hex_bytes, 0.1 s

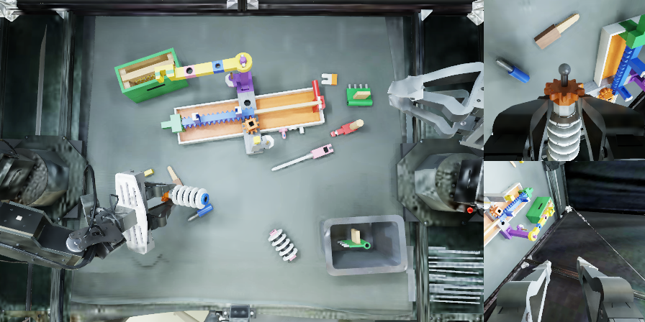R 180 331 101, -82 43 38, -41 -90 15, 31. L -144 603 -23, 42 84 34, -5 -36 93, 22. Camera 717, 0 100 7, 100 0 0

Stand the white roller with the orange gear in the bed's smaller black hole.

7E884C8497AB7E874D80F75E84980A7AC760828FFF
